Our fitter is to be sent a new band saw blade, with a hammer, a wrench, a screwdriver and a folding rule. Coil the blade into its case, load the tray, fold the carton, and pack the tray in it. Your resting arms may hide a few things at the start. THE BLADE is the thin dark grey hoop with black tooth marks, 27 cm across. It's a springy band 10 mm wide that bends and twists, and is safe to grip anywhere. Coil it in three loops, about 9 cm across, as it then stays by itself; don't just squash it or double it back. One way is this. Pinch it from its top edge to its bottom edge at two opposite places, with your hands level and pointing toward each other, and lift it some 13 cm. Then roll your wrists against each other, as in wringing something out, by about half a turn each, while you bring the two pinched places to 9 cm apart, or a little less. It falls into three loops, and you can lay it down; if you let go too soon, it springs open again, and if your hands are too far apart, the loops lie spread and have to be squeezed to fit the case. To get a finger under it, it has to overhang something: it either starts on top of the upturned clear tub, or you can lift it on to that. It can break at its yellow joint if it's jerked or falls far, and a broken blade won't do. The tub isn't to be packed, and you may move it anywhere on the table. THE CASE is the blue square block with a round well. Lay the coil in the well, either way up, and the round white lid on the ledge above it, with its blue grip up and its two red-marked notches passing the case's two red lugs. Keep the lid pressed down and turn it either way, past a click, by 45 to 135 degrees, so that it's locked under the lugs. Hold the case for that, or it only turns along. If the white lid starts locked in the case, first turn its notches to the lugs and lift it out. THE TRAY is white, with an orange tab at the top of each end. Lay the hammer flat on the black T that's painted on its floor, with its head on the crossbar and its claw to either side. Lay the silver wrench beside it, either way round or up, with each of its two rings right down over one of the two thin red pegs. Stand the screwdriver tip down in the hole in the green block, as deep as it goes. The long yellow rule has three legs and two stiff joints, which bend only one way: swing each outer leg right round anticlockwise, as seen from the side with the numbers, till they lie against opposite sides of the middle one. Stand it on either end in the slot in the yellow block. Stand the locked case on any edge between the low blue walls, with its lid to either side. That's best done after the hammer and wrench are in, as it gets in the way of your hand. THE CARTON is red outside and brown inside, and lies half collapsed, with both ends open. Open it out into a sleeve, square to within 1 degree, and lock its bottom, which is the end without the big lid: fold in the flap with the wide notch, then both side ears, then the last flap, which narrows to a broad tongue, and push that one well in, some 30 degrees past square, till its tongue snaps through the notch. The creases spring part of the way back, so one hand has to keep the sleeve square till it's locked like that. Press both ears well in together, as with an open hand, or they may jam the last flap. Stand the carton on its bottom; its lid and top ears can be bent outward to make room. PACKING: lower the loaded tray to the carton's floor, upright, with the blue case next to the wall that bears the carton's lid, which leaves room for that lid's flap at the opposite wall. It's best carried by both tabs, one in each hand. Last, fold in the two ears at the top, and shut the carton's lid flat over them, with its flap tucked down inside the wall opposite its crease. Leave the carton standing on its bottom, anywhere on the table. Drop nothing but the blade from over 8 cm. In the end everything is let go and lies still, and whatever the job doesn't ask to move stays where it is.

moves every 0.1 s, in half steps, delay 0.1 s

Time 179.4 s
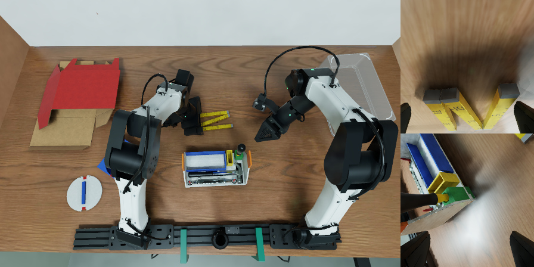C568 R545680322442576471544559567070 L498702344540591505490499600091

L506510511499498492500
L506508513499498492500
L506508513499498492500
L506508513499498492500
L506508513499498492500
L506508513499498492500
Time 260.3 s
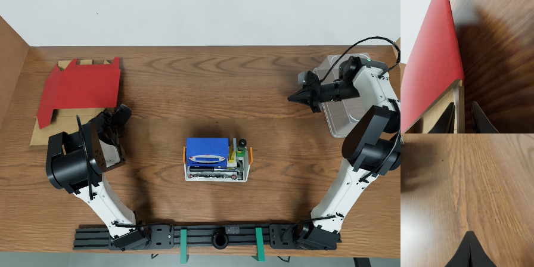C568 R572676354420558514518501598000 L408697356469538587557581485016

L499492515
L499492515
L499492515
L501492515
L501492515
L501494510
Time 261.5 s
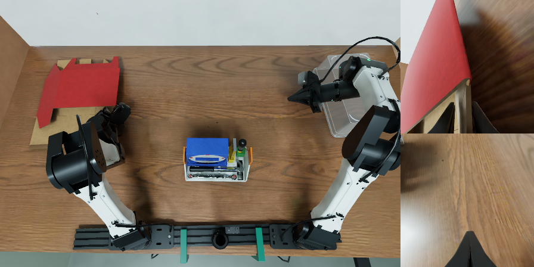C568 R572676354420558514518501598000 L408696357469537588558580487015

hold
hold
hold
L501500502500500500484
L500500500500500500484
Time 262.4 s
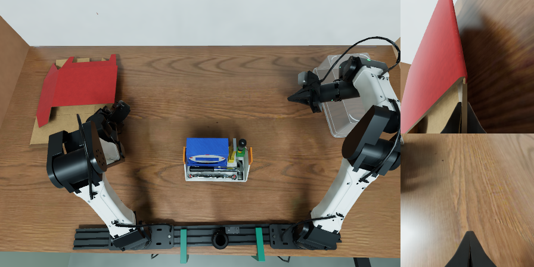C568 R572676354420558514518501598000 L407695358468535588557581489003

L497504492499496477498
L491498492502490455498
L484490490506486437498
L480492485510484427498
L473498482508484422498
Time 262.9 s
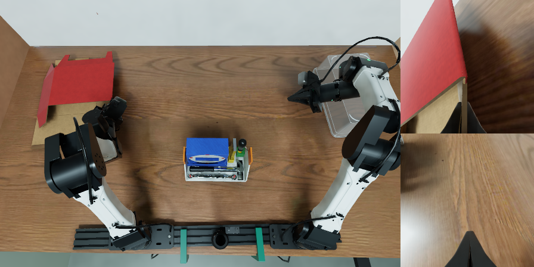C568 R572676354420558514518501598000 L406693360471539587570571492003

L472504480506484416498
L469510477503486413498
L470516474498488412498
L470522472498490412498
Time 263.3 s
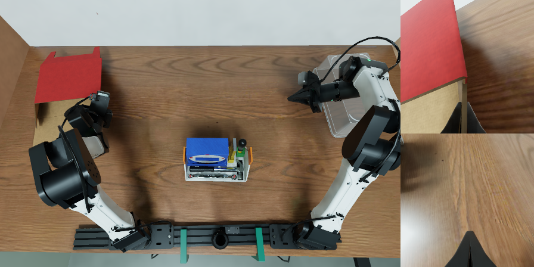C568 R572676354420558514518501598000 L401689360482544588591542498003

L470528472496492413498
L470534472496492411498
L469536477496494411498
L472540478496494413498
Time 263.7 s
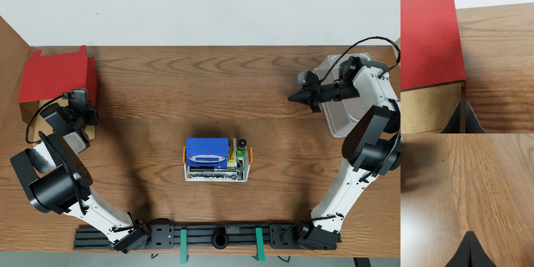C568 R572676354420558514518501598000 L394687359498546589600504501002

L472544480496494413498
L477548480496496413498
L477550480494496413498
L483554480493496416498
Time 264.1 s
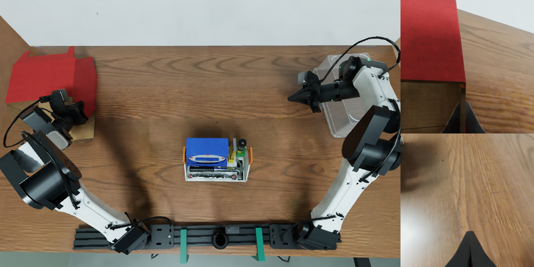C568 R572676354420558514518501598000 L387687359514542590594466501002

L485554482493496420498
L498550482493498441498
L509544482491498461498
L522534482490498495498
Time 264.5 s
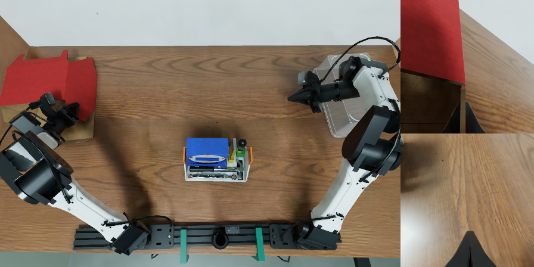C568 R572676354420558514518501598000 L383690359524535590580440502002

L532526481492500520498
L541520482490500539498
L547512484490502554498
L544512487490504560498
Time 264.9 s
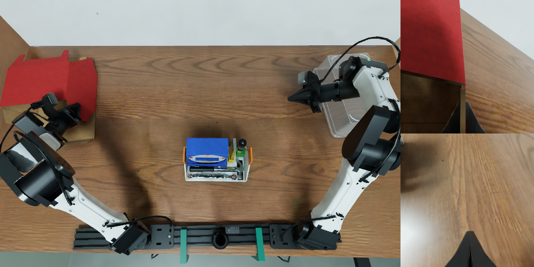C568 R572676354420558514518501598000 L385689358519538590585447504002

L542512488493504561498
L541514491493504561498
L539514491493504561498
L537512492493504561498
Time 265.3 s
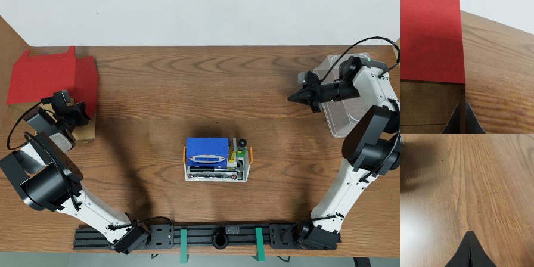C568 R572676354420558514518501598000 L390687359507543590597474504002

L535510491493504561498
L523512488493502542498
L515514487492502528498
L506514485494502515518
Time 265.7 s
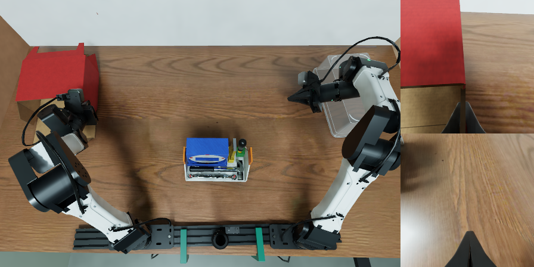C568 R572676354420558514518501598000 L395686360498544590600499503002

L506512485495502510518
L504510486496502508513
L504504488498502507500
L504504488498502507500
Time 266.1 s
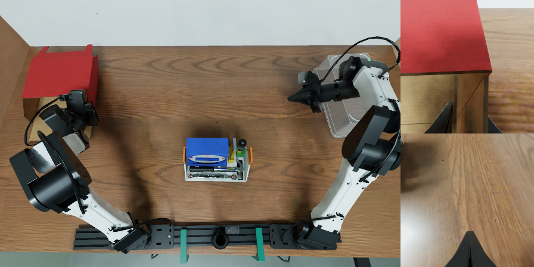C568 R572676354420558514518501598000 L395688359496545589600502503019

L504504488498502507500
L503502491498502507500
L503500491500502506500
L503500491500502506500
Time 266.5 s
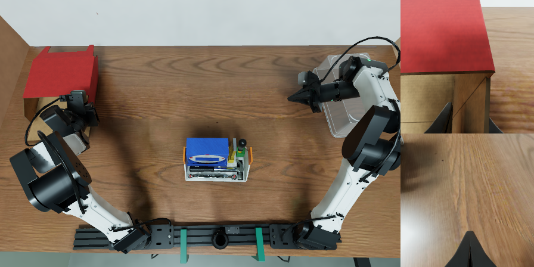C568 R572676354420558514518501598000 L395688359496546589600502503019

L503500491499502504500
L503500491500502506500
L504500492500502506500
L503500491500502506500
L503500491500502506500
L503500491500502506500
L504500492500502506500
L504500492500502506500
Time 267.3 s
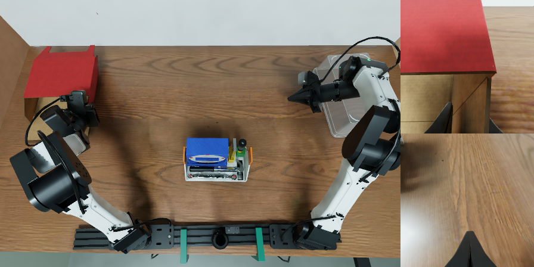C568 R572676354420558514518501598000 L395688358496546589600502503019

L501496496
L501494496
L501494496
L501494496
L501494496
L501494496
L501494496
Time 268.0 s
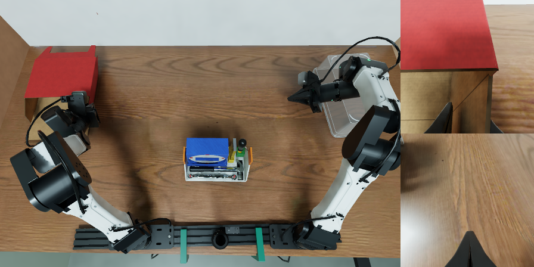C568 R572676354420558514518501598000 L396689358496547588600502503019

L499492496
L499490498
L497488499
L498488501
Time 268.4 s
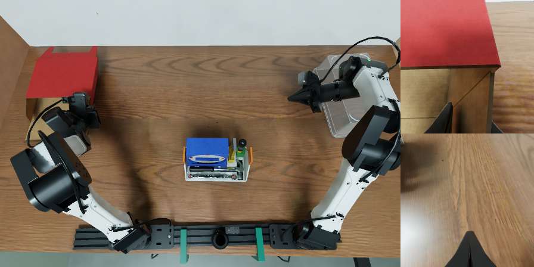C568 R572676354420558514518501598000 L396690358496547588600503502019

L498488501
L498488501
L498488501
L498488501
L498488501
L498488501
L498488501
L498490501
L498494501
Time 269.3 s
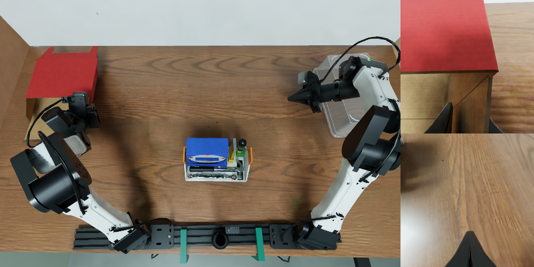C568 R572676354420558514518501598000 L396689358496546588600504502019

hold
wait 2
L502496499497504516500
L504492501494508532500
L507490502490510546500
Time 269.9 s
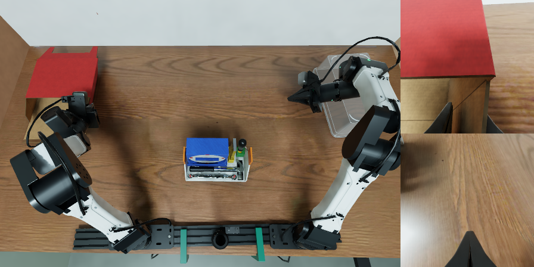C568 R572676354420558514518501598000 L395688358495546589600508502019

L511494503487512551500
L511498503484508547500
L509500501480504542500
L504502507482498529500
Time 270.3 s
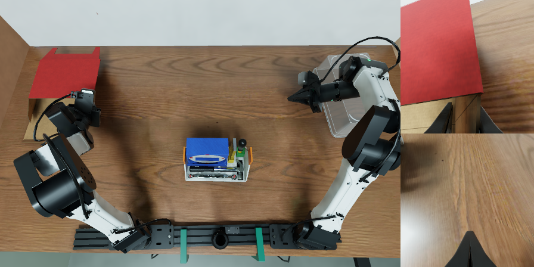C568 R572676354420558514518501598000 L397685358489549587595531495019

L498502513485494520500
L492502515490492509500
L488496521498492507500
L485496526501494504500
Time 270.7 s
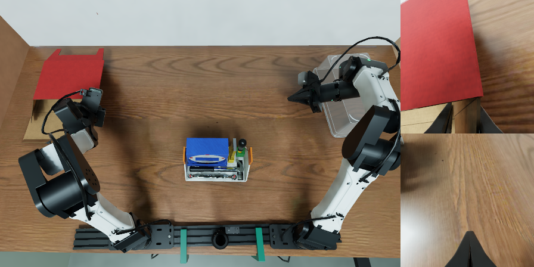C568 R572676354420558514518501598000 L399687359483554582592539493019

L488502527
L491504524
L494512519
L497516516
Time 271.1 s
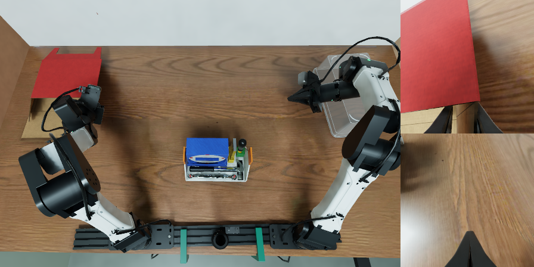C568 R572676354420558514518501598000 L398685360481553583591541495019

L497516516
L497516516
L497516516
L497516516
L499512511
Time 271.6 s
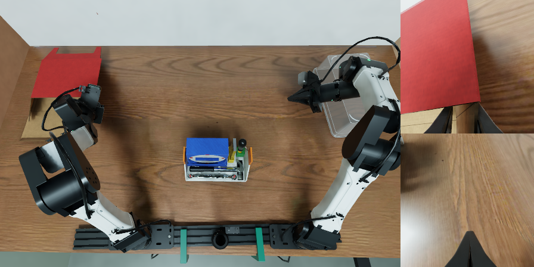C568 R572676354420558514518501598000 L397685361481553583591541495019

L500506506
hold
hold
hold
hold
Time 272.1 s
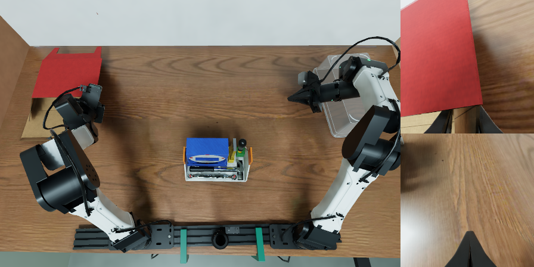C568 R572676354420558514518501598000 L397686362481553582591541495019

hold
hold
hold
L499502498500498500480
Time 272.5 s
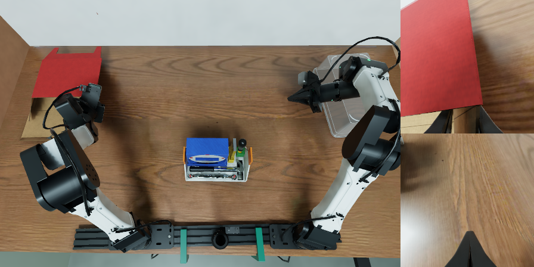C568 R572676354420558514518501598000 L397686362481553582591540495019

L499502498500498500480
L501502497500500500495
L513520489494502494500
L513520489494502494500
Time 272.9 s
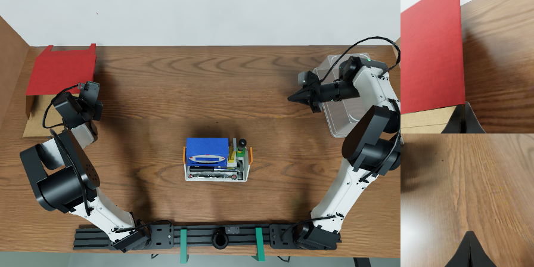C568 R572676354420558514518501598000 L395684363478551583590543498002

L513520489494502494500
L535520474496510495498
L560522457496518495498
L588522435496530495498
L611522423494540494498
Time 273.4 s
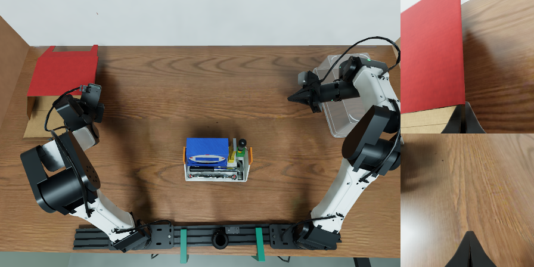C568 R572676354420558514518501598000 L398685361479550584590544496002

L623522421494548494498
L630522421494556494498
L634520420495562491498
L637518419494566489499
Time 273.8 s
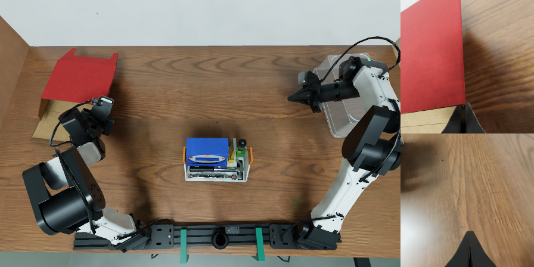C568 R572676354420558514518501598000 L411685350494551586588544480002

L634516422493568485498
L627514426492568482498
L618514431488566477498
L613512433485564473498
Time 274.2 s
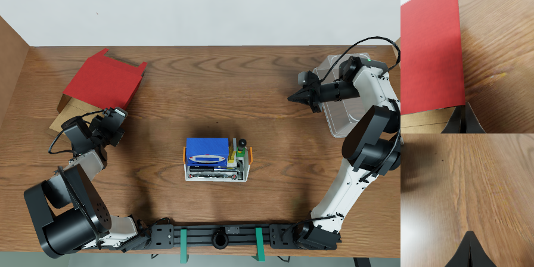C568 R572676354420558514518501598000 L427684342520554582580539455002

L609512441482562470498
L606512444482560470498
L606514450482560470498
L606516458480558473498
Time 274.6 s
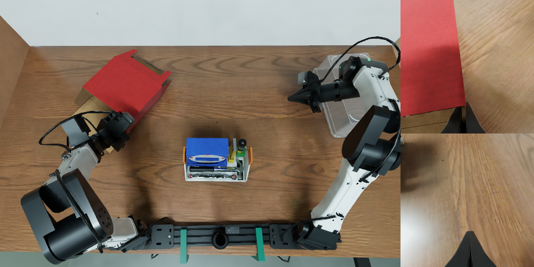C568 R572676354420558514518501598000 L439683335546559566568524431003

L608518464479558475498
L605520467479556480498
L602522470480556484498
L599524476482554489498
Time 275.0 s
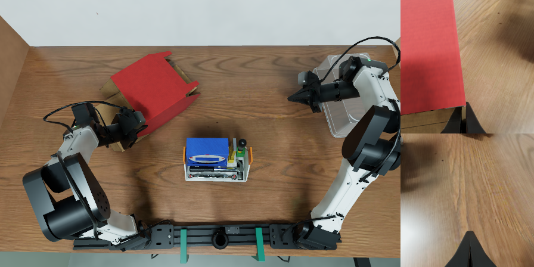C568 R572676354420558514518501598000 L454682333569558542548506412003

L604524476487556494498
L608524475491556497498
L601524473494548500498
L592526472496540501498
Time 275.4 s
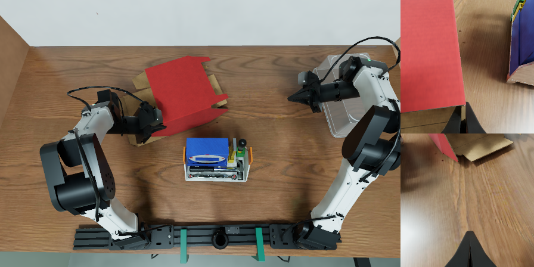C568 R572676354420558514518501598000 L470682332581557516521498402003

L582524469496528501498
L576524469494520502498
L572524468492514503498
L568524465489508504498
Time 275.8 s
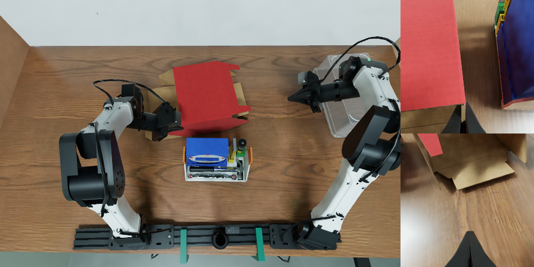C568 R572676354420558514518501598000 L485683331582556505505501400003

L545524464487504504498
L522524463485500505498
L502524468485498505498
L498524469485498505498
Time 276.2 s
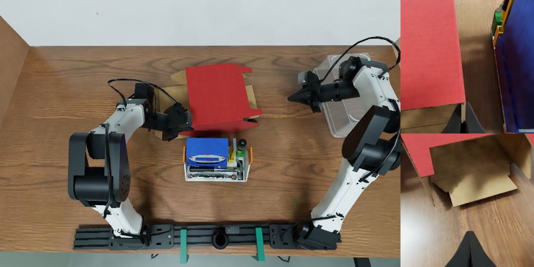C568 R572676354420558514518501598000 L492683330583556502501502400003

L499524471487498504498
L499524471487498504498
L499524471487498504498
L498524469487498504498
L498524469487498504498
L498524469487498504498
L498524469487500504498
L498524469487500504498
L499524471487500504498
L499524471487500504498
L499524471487500504498
L499524471487500504498
L499524471487500504498
R478488499501498496500 L499522473489500504498
R455474498501494491500 L499524473487500504498
R431460495497492486500 L499524473487500506498
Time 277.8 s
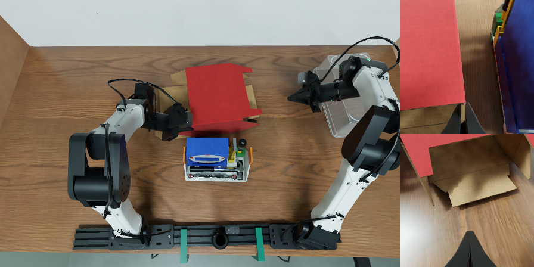C568 R571676355420558514518501598000 L492683330583556503502502400002

R419448491498490482500 L499524473487500506498
R422446492498490480500 L499524473487500504498
R453460497498496482500 L499524473487500504498
R454464496498496482500 L499522473489500504498
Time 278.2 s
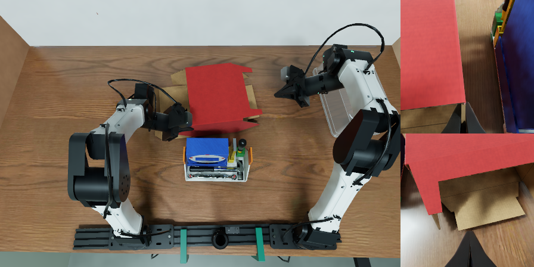C568 R558669354423563508510500599000 L492683330583556503502502400002

R447464492496496480500 L498522473489500506498
R432456493498494480500 L499524473487500504498
R447462492499496484500 L499524473487500504498
R447470492499498485500 L499524473487500506498
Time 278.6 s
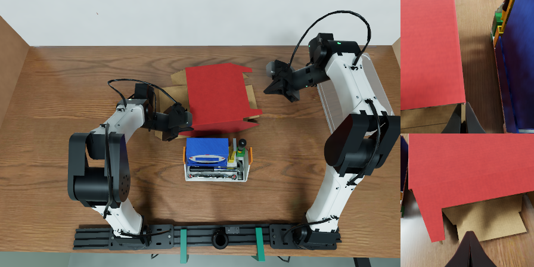C568 R548665354428569504506500600000 L492683330583556503502502400002

R441478492499500485500 L499524473489500506498
R444482495500500487500 L499524473487500504498
R430488494501500489500 L499522471487500504498
R427494497502502493500 L499524473489500506498
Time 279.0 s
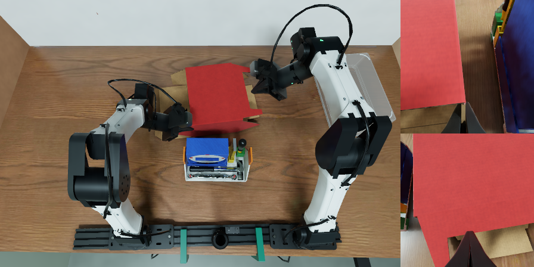C568 R538663353431573501503502600000 L492683330583556503502502400002

R439498495500504494500 L499524473489500506498
R435506488496504495500 L499524473487500504498
R432514487494504496500 L499524473487500504498
R437520483494504494500 L499524473487500504498
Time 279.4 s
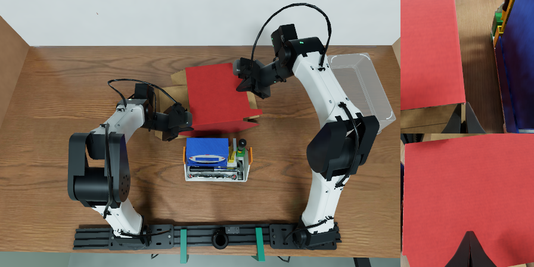C568 R526663355432573504503498600000 L492683330583556503502502400002

R448526482492504494500 L499522473489500506498
R459534484492506494500 L499522473489500506498
R479542486492506494500 L499524473487500504498
R491548486491504492500 L499524471487500504498
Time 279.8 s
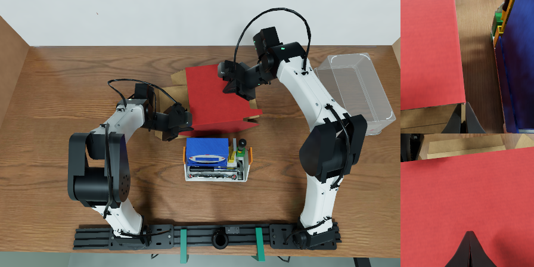C568 R516665354431573504503498600000 L492683330583556503502502400002

R506548485491504490500 L499522473489500506498
R511550488492504488500 L499522473489500504498
R515556487491504486500 L498522475487498504498
R517558488490504482500 L499520477487498504498
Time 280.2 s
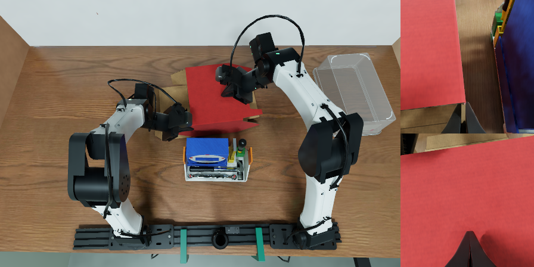C568 R516670354433574503505500600000 L492683330583556503502502400002

R515548489491502486500 L499520477487498504498
R515550489491502486500 L497518478487498504498
R516556486489502485500 L498518480487498504498
R516560486489502485500 L498518482487498504498
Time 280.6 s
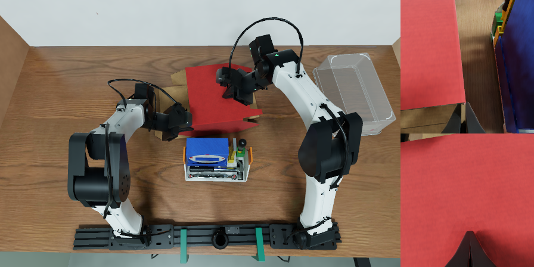C568 R517672354436577504506500600000 L492683330583556503502502400002

R515556487489502487500 L498518482487498504498
R516560484487502485500 L498516482486498503498
R518566485486502484500 L497516484486498503498
R520570485485504482500 L497516484486498503498
R522576484485504480500 L497514486486498503498
R522576484485504480500 L497514486486498503498
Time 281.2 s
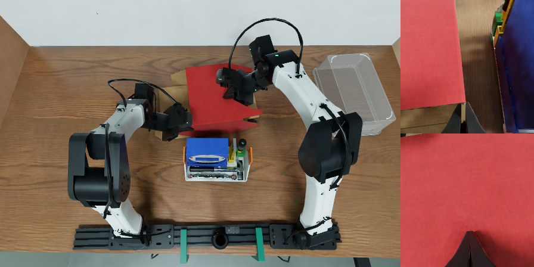C568 R517673354437577504506500600000 L492683330583556502502502400002

R522576484483504480500 L497514486486498503498
R522576482484504482500 L497514486486498503498
R522576482484504482500 L497514486486498503498
R522576482484504482500 L497514486488498502498
